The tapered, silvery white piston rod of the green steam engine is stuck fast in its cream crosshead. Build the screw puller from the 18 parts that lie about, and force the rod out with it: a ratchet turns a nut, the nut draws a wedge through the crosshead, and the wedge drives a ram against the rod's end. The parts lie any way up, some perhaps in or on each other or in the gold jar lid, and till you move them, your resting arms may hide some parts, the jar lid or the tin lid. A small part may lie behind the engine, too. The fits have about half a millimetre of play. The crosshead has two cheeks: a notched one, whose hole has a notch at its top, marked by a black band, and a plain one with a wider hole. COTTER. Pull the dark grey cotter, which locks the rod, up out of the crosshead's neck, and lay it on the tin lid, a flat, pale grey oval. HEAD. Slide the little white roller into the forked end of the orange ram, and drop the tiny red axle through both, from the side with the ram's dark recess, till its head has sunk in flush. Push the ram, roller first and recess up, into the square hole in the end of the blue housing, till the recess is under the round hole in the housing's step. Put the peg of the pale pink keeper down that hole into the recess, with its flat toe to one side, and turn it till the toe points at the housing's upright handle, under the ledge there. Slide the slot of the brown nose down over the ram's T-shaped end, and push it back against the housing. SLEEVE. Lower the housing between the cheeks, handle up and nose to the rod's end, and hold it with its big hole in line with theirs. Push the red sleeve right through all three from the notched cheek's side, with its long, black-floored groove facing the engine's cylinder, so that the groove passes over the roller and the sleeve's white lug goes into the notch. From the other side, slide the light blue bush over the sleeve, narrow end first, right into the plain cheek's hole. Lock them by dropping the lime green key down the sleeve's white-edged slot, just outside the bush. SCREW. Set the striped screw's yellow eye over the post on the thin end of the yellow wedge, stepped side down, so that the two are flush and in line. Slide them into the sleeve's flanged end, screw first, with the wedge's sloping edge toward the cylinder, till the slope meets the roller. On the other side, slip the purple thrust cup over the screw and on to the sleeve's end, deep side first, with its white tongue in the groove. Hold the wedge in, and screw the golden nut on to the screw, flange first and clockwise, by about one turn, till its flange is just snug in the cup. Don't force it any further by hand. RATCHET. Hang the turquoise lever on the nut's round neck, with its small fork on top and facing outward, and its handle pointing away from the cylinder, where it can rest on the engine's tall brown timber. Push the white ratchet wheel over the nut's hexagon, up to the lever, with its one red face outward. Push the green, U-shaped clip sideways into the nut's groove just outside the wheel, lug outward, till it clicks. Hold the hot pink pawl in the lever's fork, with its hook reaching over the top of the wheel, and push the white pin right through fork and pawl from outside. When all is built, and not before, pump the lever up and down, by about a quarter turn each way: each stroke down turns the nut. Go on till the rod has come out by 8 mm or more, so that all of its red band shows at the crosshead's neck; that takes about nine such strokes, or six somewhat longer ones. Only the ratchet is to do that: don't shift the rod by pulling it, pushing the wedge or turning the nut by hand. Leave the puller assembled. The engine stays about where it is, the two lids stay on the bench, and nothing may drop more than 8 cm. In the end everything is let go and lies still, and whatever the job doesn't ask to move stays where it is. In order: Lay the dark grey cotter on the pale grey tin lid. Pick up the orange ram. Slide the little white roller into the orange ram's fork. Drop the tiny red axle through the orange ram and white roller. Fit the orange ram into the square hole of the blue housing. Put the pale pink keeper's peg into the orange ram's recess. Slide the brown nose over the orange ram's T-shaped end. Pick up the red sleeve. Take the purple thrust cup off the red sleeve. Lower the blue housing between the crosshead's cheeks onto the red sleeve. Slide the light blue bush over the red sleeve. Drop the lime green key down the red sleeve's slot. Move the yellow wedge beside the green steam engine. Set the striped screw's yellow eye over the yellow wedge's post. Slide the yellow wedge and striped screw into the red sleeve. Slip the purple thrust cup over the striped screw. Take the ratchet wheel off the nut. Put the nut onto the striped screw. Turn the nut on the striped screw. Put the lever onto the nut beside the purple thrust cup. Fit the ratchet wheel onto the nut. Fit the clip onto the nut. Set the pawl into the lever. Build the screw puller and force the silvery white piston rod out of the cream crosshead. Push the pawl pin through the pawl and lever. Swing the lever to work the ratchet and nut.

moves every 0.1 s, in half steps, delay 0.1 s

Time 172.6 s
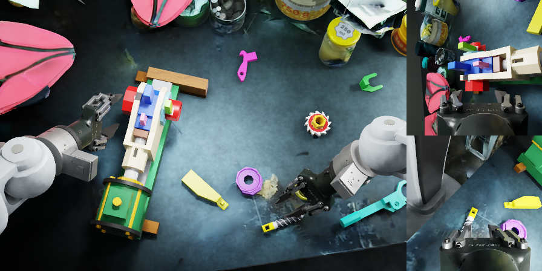C572 R546806313444580477439479576032e648697284 L461779361540570559484569430066e380692248

R547506494465542505500
R536506497472534504500
R531506495476528502500
R516504495486514501500
